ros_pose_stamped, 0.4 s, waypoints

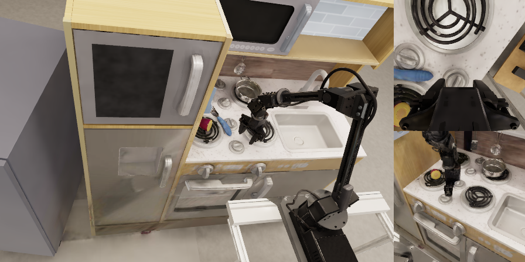R 297 75 59, -5 -2 -100, -88 -47 5, 39. Camera -188 505 767, 56 -29 -78, -19 -96 22
pose: {position: {x: 0.2970, y: 0.0746, z: 0.0586}, orientation: {x: 0.858, y: -0.513, z: -0.015, w: 0.020}}
gripper: {position: 0.0391}

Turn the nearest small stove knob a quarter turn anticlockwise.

pose: {position: {x: 0.2899, y: 0.0927, z: 0.0392}, orientation: {x: 0.765, y: -0.644, z: -0.004, w: 0.008}}
gripper: {position: 0.0384}
